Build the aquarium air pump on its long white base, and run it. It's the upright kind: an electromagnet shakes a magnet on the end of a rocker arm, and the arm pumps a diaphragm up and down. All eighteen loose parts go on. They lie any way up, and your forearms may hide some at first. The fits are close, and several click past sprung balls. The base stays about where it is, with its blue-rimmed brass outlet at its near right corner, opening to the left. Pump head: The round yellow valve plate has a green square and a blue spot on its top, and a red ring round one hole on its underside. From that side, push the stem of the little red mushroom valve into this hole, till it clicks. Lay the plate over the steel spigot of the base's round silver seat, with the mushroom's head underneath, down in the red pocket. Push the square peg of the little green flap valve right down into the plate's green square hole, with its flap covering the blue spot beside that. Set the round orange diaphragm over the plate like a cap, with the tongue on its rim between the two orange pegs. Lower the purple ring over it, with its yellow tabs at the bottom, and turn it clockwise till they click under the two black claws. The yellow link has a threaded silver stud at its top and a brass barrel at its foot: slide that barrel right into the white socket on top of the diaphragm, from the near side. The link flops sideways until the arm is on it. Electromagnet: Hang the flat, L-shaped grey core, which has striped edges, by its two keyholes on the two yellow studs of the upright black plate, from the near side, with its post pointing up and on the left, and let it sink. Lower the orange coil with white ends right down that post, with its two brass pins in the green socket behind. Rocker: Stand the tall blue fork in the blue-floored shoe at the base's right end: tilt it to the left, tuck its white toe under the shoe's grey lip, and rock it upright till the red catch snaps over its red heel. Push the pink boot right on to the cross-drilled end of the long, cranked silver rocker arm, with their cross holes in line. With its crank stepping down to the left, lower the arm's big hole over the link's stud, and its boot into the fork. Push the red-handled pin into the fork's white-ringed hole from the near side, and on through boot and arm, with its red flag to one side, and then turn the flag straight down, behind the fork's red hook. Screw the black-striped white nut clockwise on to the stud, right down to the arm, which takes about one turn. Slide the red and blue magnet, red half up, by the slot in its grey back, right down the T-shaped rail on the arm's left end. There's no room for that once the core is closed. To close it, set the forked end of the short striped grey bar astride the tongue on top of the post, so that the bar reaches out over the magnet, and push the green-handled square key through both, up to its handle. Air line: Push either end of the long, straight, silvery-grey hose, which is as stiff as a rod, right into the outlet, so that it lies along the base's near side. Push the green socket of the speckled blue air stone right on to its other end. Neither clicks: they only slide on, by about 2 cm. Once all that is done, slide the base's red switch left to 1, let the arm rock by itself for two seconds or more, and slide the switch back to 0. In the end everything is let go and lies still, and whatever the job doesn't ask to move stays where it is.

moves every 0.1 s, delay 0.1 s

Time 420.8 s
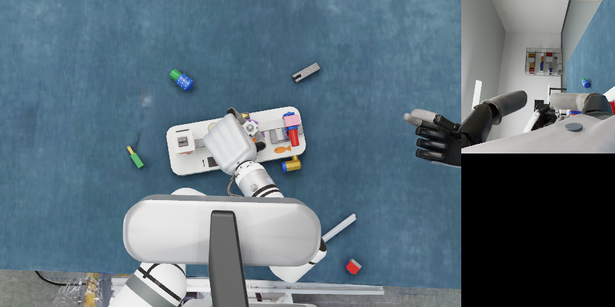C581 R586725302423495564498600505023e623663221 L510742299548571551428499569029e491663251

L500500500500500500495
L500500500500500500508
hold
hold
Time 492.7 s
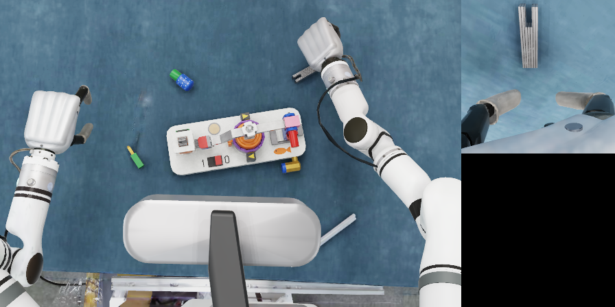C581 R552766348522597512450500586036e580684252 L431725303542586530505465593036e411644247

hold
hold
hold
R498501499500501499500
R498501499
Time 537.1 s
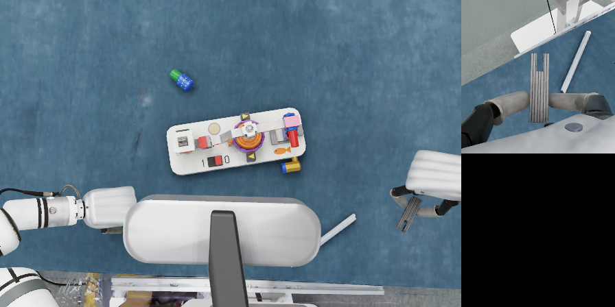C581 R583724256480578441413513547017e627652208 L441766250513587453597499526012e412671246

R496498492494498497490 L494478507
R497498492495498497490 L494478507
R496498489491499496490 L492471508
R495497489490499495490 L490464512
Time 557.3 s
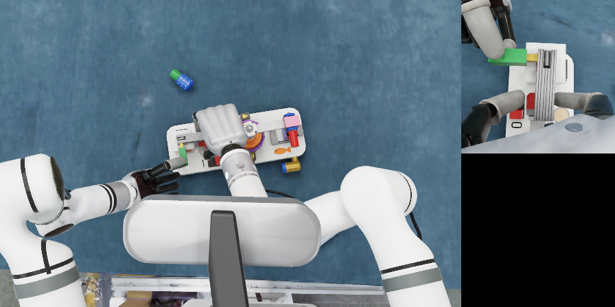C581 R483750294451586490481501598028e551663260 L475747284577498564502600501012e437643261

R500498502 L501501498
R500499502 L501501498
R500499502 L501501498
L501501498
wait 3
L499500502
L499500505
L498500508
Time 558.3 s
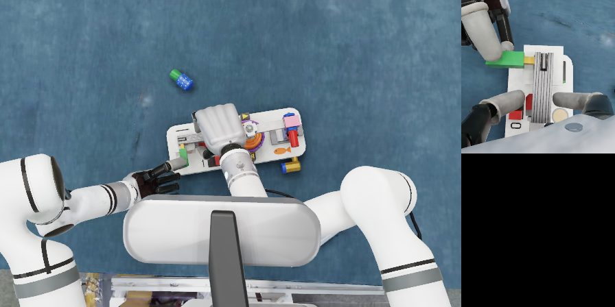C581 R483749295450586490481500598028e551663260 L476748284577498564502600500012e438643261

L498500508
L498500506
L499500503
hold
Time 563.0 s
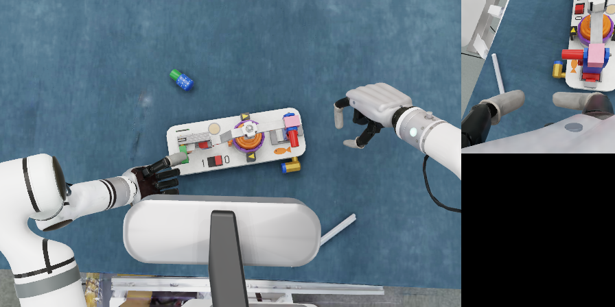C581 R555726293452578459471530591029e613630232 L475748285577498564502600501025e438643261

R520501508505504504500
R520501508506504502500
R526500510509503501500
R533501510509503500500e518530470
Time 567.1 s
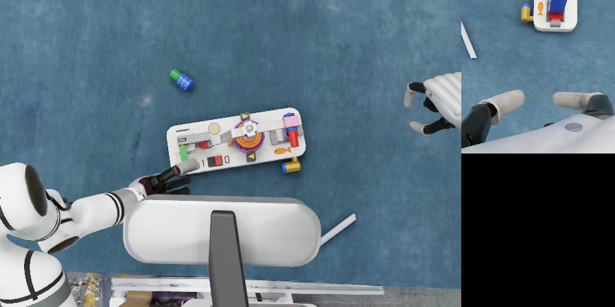C581 R586725302451587489481501598029e628655206 L482731282572497569503600501026e438626256

L494507534499484497500e494511503
L493508538499482495500e492513503
L491509541498479493500e491516503
L488509543497475492500e490518503
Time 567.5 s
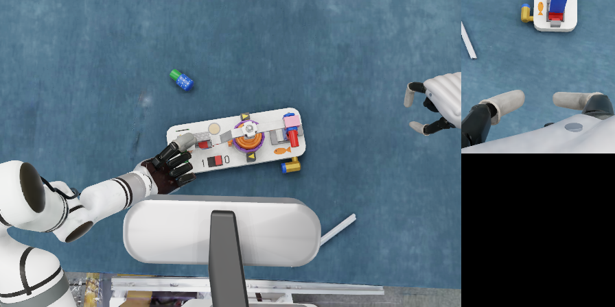C581 R586725302451587489481501598029e628655206 L480733295555494583509600501026e436630257

L500500500500500500500
L500500500500500500500
L499501505500496499500
L502496500
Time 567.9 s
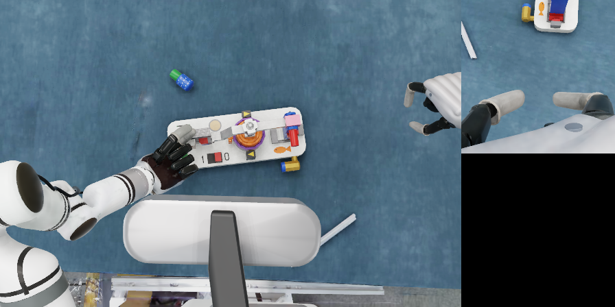C581 R586725302451587489481501598029e628655206 L479732297550493586511599501025e436630257

L502498498
hold
L499500503500498499500e499500500
L497501510499494498500e498503501
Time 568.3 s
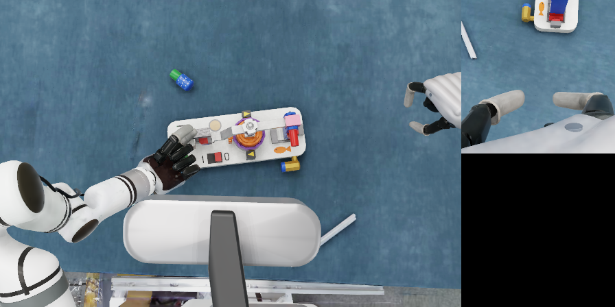C581 R586725302451587489481501598029e628655206 L480731297549493587512599502025e435631257

L494504519498488495500e495508501
L491507528496482492500e492512502
L488510533494476488500e489516502
L485514535491471485500e488520502
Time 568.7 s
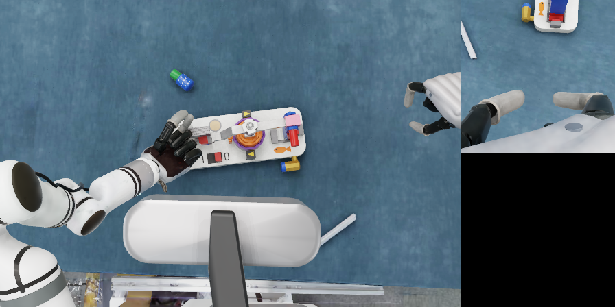C581 R586725302451587489481501598029e628655206 L478731305533492594519598502025e434633258

L500500500500500500500
L500500500500500500500
L493502503496492496500
L496501508499494497500
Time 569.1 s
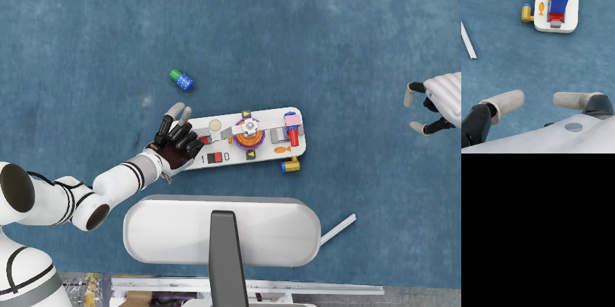C581 R586725302451587489481501598029e628655206 L475732310518494598526596501025e431634257

hold
L499500501e499501500
L497501505499496498500e498502500
L493502511498491496500e496504500
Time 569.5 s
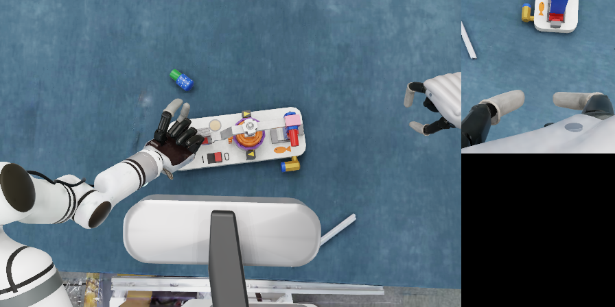C581 R586725302451587489481501598029e628655206 L475733310517494598527596501025e431635257

L490502516497487494500e495506500
L487503519496483492500e493508499
L484504520495479489500e492510499
L482506520494476487500e491512499
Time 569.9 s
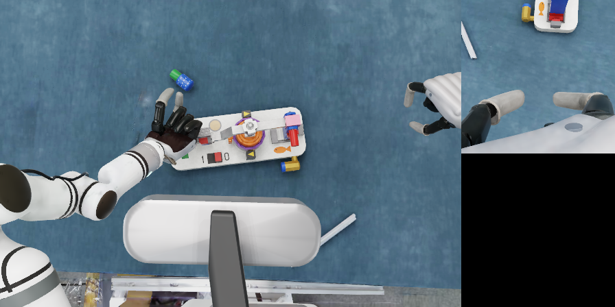C581 R586725302451587489481501598029e628655206 L470734317496499600536593503025e429638257

L480508520493474485500e490513498
L480509518492472482500e489514497
L481511514490470479500e488514496
L484512511489469476500e487515496
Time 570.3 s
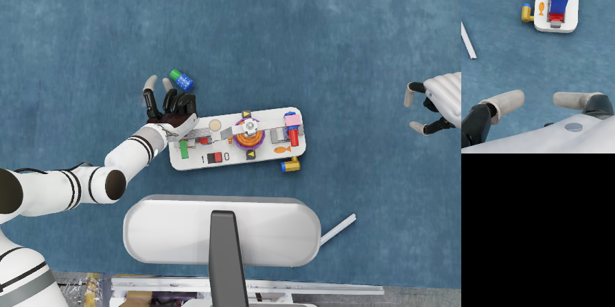C581 R586725302451587489481501598029e628655206 L461738325456519588556582511025e424643256

L487512508489468473500e487516495
L492512506488468472500e488516494
L497510504488469470500e488516494
L502507503488469468500e488515493
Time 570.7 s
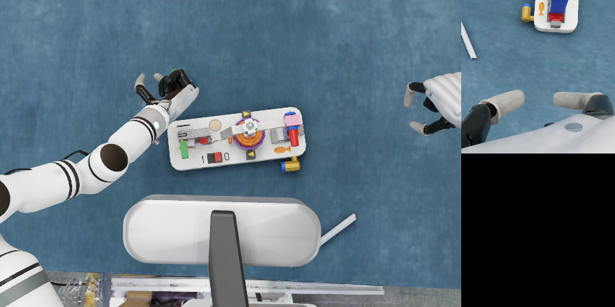C581 R586725302451587489481501598029e628655206 L457743327437549560574563525026e420649255

L506504504489471468500e488515492
L510500505490472467500e489515492
L511495507491474467500e490514492
L511490510493476469500e491512492
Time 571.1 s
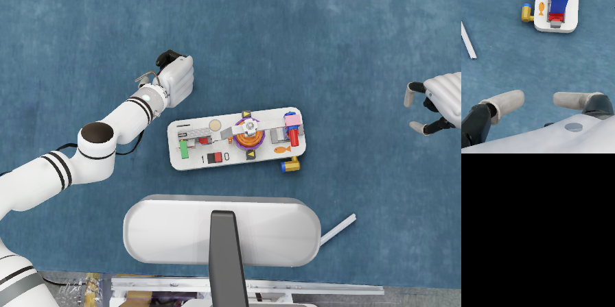C581 R586725302451587489481501598029e628655206 L460745328450583524580534549026e415655252

L511487512494478471500e492511492
L510485512495482474500e493510493
L507484512496484476500e493508493
L504485511497487480500e494507494
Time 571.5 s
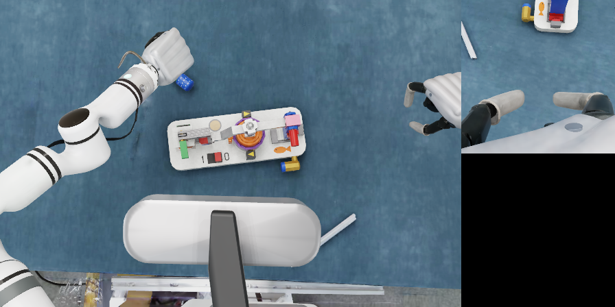C581 R586725302451587489481501598029e628655206 L465739332487599503570507571026e412659249

L502488509499491486500e496505496
L501493505499494491500e498503497
L499497503e499501499
L500498502
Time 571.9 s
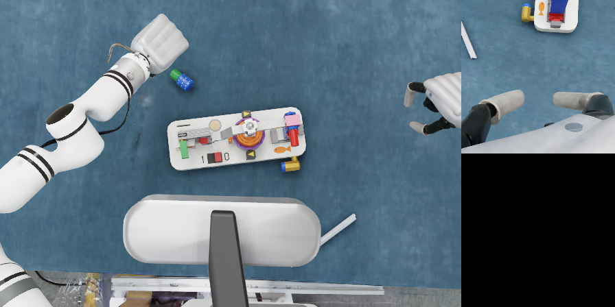C581 R586725302451587489481501598029e628655206 L465737334499600500564500577026e411661247

L500498501
hold
hold
hold
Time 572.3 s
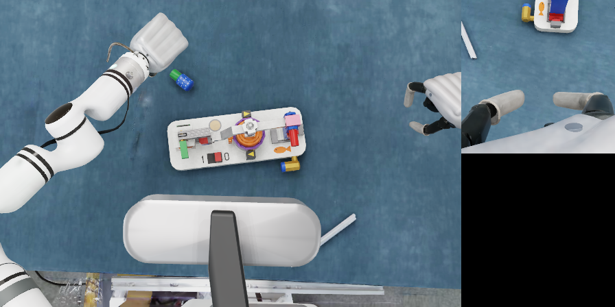C581 R586725302451587489481501598029e628655206 L465736334500600500563500577026e411661247

hold
L500515500500500500520
L500530500500500501520
L500531499500500500512
L501529500
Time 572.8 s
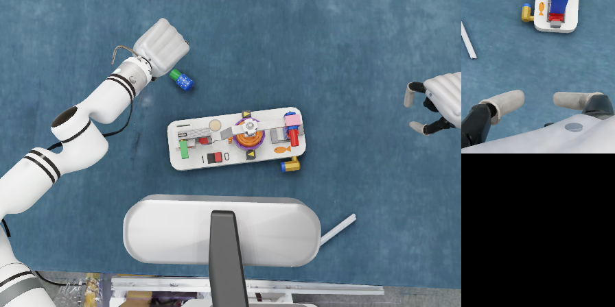C581 R586725302451587489481501598029e628655206 L465743334499600500564500577042e412667247

L500529501
L500528500
L500517500
L500514499
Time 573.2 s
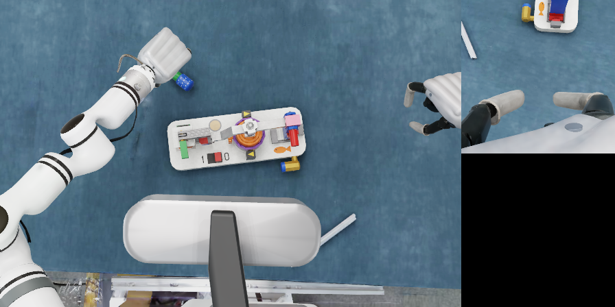C581 R586725302451587489481501598029e628655206 L465754334500600501564499577042e415675247

L499514500
L499515499
L499512500
L501510500
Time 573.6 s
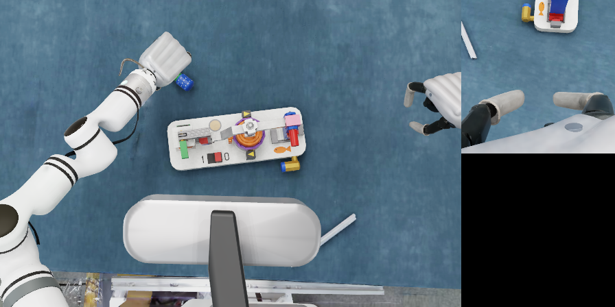C581 R586725302451587489481501598029e628655206 L465759334500600501563499577042e417678247

L501509500
L501508499
L500508499
L500508500
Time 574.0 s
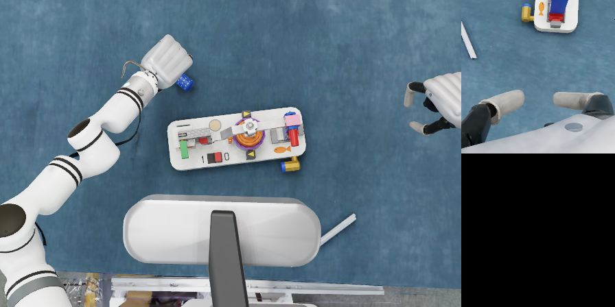C581 R586725302451586489481501598029e628655206 L466762334500600501564499577042e419680247

L499506500
L501502500
hold
hold
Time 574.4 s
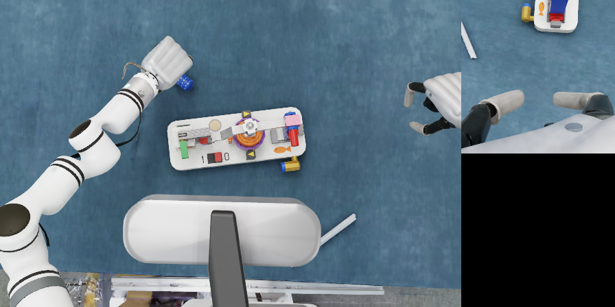C581 R586725302451586489481501598029e628655206 L465764334500600501564499577042e420682247

hold
L508509500
L514516501
L517516501
L511510502
L505509501
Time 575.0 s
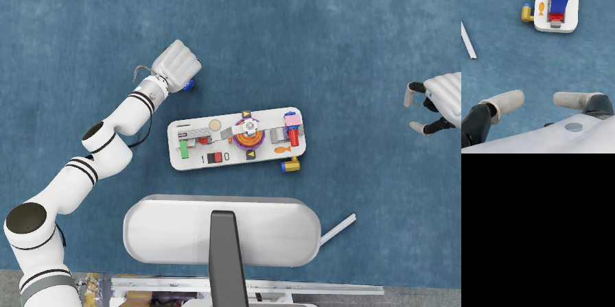C581 R586725302451586489481501598029e628655206 L470769334500600501564500577042e425685247

L502510501
L501510500
L501509500
L501508500
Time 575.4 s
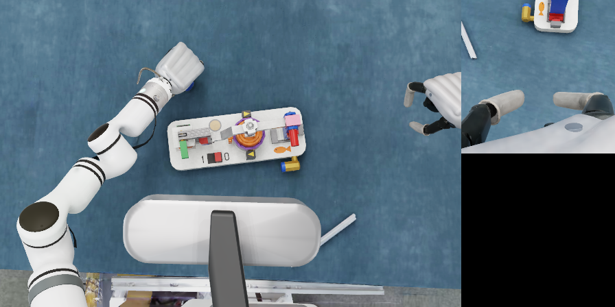C581 R586725302451586489481501598029e628655206 L471773335500600501564499577042e428688248

L500508500
L501507500
L500507500
L501504499
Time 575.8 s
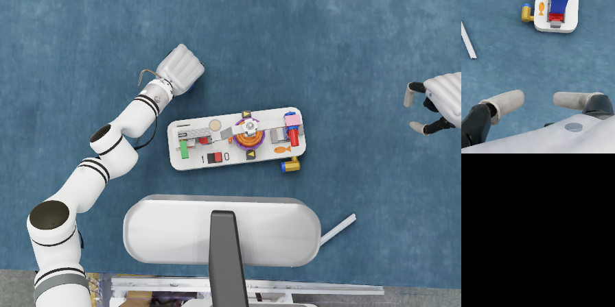C581 R586725302451586489481501598030e628655206 L471776335500600501564499577042e431689248

hold
hold
hold
hold
L500500500499500500460
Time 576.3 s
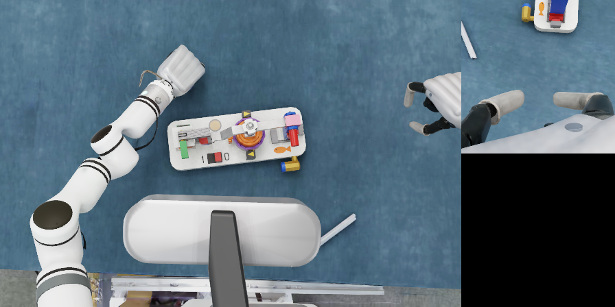C581 R586725302451586489481501598030e628655206 L471776335500600501564499577042e432689248

L499500500499500500460
L498499501500500501477
L498499501500500500477
L500500500500500500477
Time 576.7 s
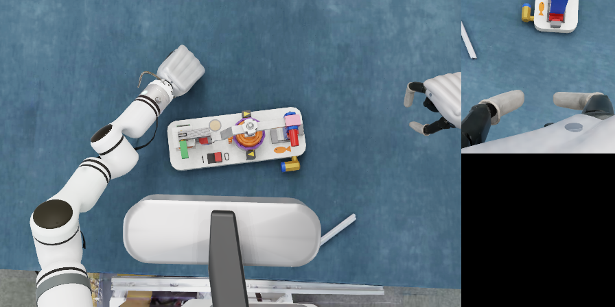C581 R586725302451586489481501598030e628655206 L471776334500600500564500577028e432689248

hold
hold
hold
hold
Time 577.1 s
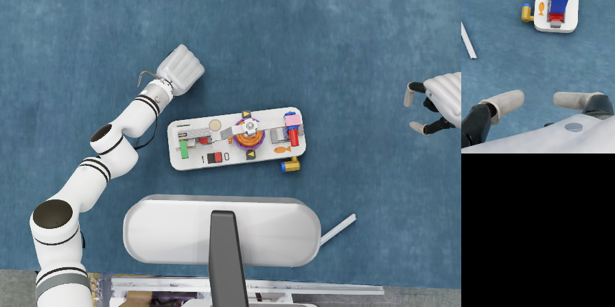C581 R586725302451586489481501598030e628655205 L471776335499600501564500577028e431689248

hold
R486496496502496501513 L501488499
R472492493504493502513 L502476499499500499490
R463490491504491504508 L500467501
R465490491505491503500 L501471494497499495490
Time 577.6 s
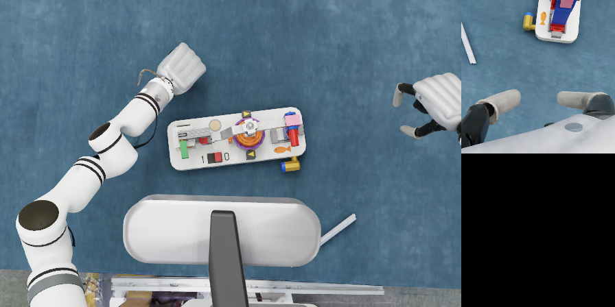C581 R579723301451586489474497597038e628656205 L472770334500600499564500577028e427686248

R464490491504491504500 L505475487495499492490
R464490491504491503500 L506477484494500492490
R464489491504491503500 L507478482494500491490
R464489491505490503500 L507478481494499490490
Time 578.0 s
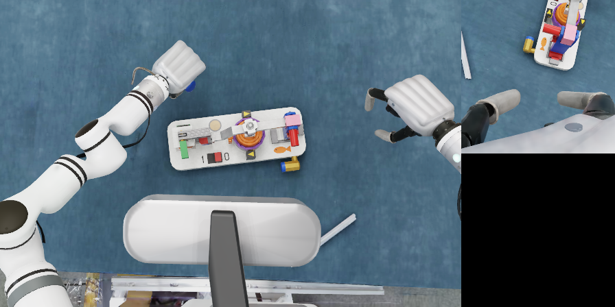C581 R565719298449585488463491592038e627660205 L474760329511599492563499578028e418677248

R465489492505491503500 L509478480493499490490
R463489491504491503500e498507507 L509478481493500490490
R464490491505491502500 L509478482493500490490
R464490491505491503500 L509478481493500489490
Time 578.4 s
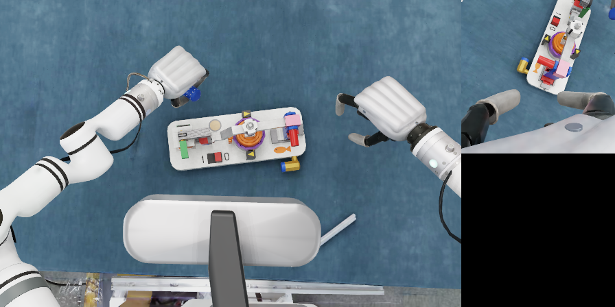C581 R551715295447584487452483586038e626664207 L478751321526595481561498579028e413668247

R464490491505490503500 L509477481493500489490
R464489491505490503500 L509478481493500490490
R464489490504491503500e495506515 L509478481494500490490
R464490491504491503500e494504517 L510478480494500489490
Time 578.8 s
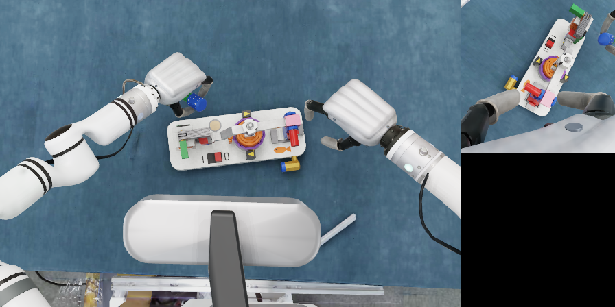C581 R537711292446583486442476578038e624669211 L482743313541587471560498580028e410659247

R464490491505490503500 L509478480493500489490
R464489490504491504500 L509478481493500490490
R464489490504491503500e491506519 L509477481494500490490
R464490491505491502500 L510477480493500489490
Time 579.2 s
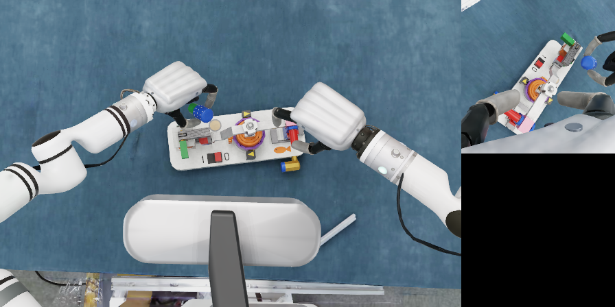C581 R523707289445582484433469568038e622672218 L486734304554576463559497580028e408653245

R464490491505490503500 L509478480493500489490
R465490491505490503500 L509479481493500489490
R466489491503492503500e486507520 L509479481493499489490
R470490493503493502500e487503519 L507481483495499491490
